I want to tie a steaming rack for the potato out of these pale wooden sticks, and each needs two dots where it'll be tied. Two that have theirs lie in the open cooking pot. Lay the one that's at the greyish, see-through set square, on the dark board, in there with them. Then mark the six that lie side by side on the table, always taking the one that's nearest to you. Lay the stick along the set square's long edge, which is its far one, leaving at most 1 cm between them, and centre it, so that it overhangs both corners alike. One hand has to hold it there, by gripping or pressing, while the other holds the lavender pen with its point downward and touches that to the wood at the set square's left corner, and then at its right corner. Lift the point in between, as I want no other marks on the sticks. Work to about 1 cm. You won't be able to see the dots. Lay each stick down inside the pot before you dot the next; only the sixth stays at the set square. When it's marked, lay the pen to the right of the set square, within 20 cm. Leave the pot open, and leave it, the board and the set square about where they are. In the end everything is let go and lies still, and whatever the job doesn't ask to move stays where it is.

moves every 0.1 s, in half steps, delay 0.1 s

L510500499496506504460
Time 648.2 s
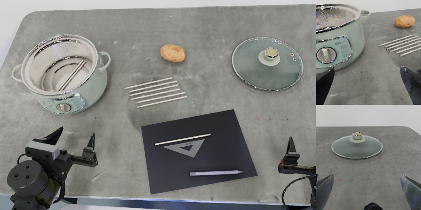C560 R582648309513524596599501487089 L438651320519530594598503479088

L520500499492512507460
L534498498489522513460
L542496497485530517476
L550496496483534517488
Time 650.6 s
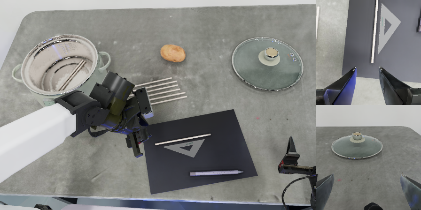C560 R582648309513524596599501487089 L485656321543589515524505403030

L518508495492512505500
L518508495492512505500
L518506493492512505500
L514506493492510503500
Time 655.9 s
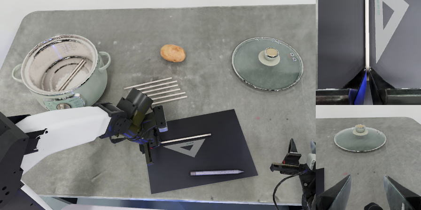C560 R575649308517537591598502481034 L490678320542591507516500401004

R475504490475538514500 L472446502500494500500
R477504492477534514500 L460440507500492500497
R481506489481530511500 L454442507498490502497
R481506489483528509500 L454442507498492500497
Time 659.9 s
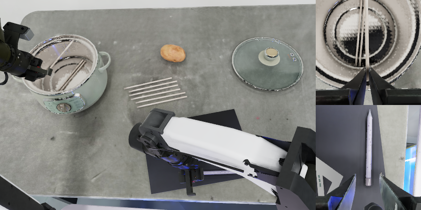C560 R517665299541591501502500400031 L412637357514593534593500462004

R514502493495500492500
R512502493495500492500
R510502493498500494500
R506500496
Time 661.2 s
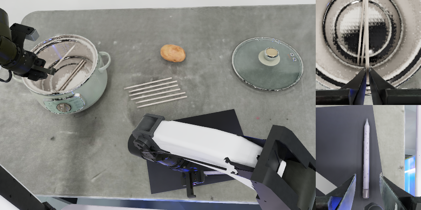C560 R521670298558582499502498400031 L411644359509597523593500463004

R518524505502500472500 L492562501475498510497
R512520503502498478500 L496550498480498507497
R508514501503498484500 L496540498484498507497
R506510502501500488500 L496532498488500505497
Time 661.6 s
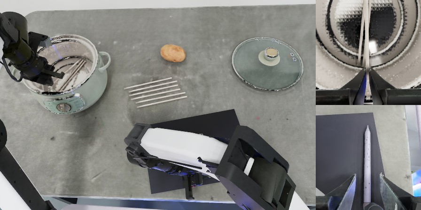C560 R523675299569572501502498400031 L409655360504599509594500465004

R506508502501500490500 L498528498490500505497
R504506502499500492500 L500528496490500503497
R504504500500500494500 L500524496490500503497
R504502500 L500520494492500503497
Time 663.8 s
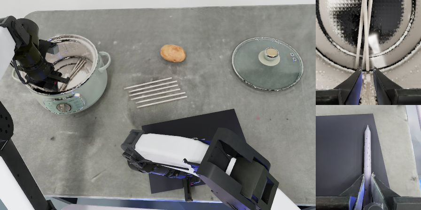C560 R525678299575566501502498400009 L409661359500600501593500464015

R498502500500500502492 L500496506
R498492500500500506492 L500470504508500495500
R498480500501500510492 L502442504516500493500
R498472500499500514491 L502422500521502490500
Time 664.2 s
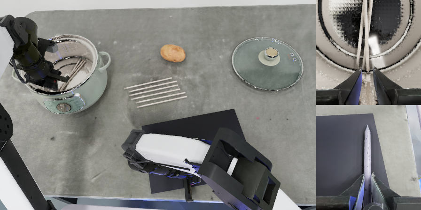C560 R524678299573569501502500400009 L409656360502600506594500465015

R504468500497500514491 L504422496523504490500
R508472499497500510491 L504436496519506491500
R510460503495498516491 L530454494519508491500
R512446503494496525491 L556464492521510488500
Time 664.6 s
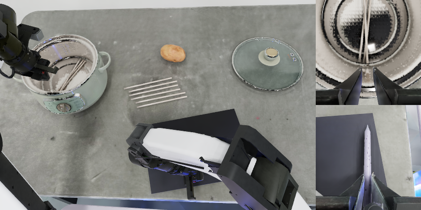C560 R525673299565576500502499400009 L411643358508598520593500463015

R510450505496496522491 L554470498519510491500
R513456511496496526491 L552482502514520493500
R515456517494496532491 L558494500506530496500
R514456521495496536491 L574498499504538496500
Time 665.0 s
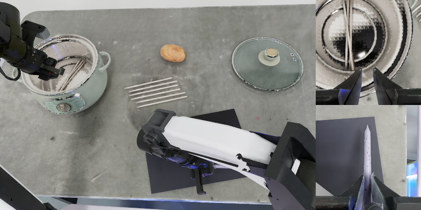C560 R527664301548588499502498400009 L422640358516595527588499452015

R509466517494496534491 L578498496504538496500
R505480512496496524491 L560500498504528496500
R505480512496496522491 L558502498504524496500
R507480514496496524491 L566502499504526498500
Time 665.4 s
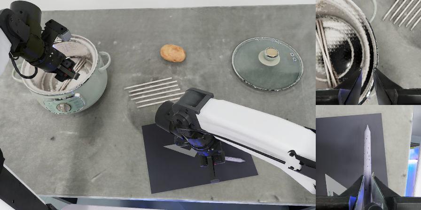C560 R528659304531595497504496400009 L435640357523594524576498436015

R507476516498496526491 L574500499504528496500
R507476518498494528491 L574506499504528496500
R507474520498494528491 L572510501504530496500
R507476520498496526491 L564510501504528496500
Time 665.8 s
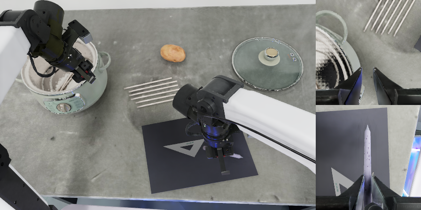C560 R530655308512599496505495400009 L449641356529594521563498422015

R505476520498496528491 L564512501504528496500
R508476522498496532491 L570514501506532496500
R505480518500496526491 L558512502504526496500
R505482516500496522491 L556518502504520498500
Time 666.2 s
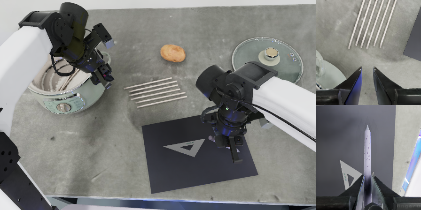C560 R531652312494600494507495400009 L461644356534593516548498412015

R505484516498496524491 L560524502504516498500
R507480520500496528491 L572530499502516498500
R505486512501496518491 L542520501502508498500
R505486514501496518491 L538528503502508498500
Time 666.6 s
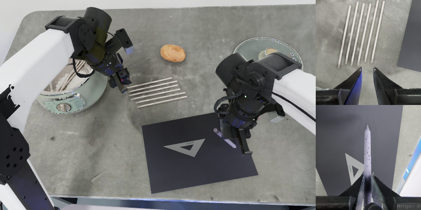C560 R532650314479598493508494401009 L472648355536592514539499408015

R505486516500496522491 L544540503502512498500
R508484522500496526491 L560552500502518498500
R503488512501496518491 L538532501502512498500
R503490514501496518491 L534534504502512496500
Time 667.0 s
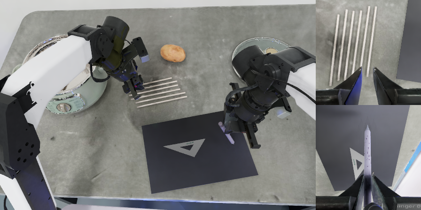C560 R534649317467594491510494401009 L481656355537592511532499405015

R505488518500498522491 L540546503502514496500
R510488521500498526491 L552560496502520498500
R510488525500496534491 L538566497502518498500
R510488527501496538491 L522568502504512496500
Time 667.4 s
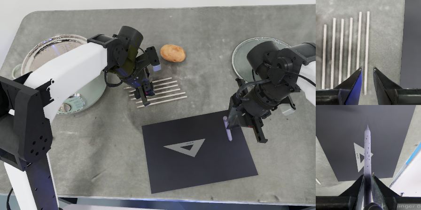C560 R536648321452587489511494401009 L488666355539592508523499403015

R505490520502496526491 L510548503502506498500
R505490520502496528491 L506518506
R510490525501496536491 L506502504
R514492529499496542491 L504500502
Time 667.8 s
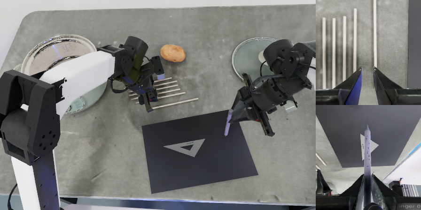C560 R538648325435575488513494401009 L489672355540592508521500402015

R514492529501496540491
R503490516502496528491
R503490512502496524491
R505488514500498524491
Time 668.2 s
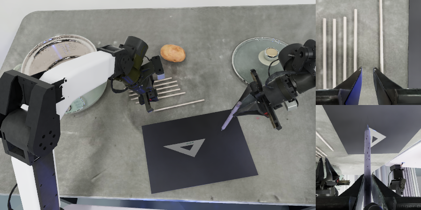C560 R540648330422561486515497401009 L489672355540591508521500402015

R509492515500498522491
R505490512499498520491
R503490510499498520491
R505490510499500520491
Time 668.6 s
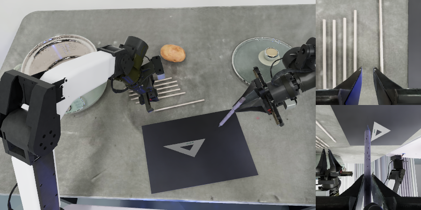C560 R541648333415550485516497401009 L489672355540591508520500402015

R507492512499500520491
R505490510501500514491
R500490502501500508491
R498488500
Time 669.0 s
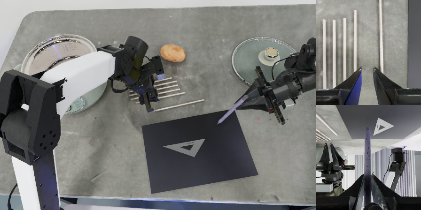C560 R542648334411543485516498401009 L489672355540591508520500402015

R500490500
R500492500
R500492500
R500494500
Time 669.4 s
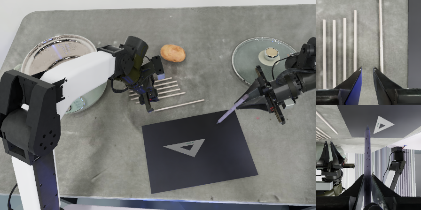C560 R542648334411542485516498401009 L489672355540591508520500402015

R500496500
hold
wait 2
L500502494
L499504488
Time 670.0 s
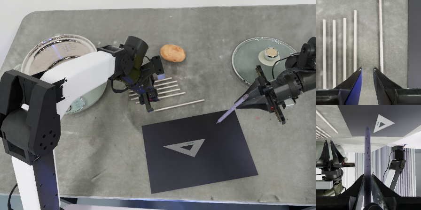C560 R542647334410542485516498401009 L489672355540591508520500402015

L497504484
L497500486
L497500488
L497500486
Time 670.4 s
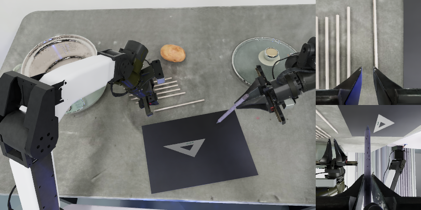C560 R542647334410542485516498401009 L489674352540591507519499402015

L497500486
L497504490
L498508494
L498512494
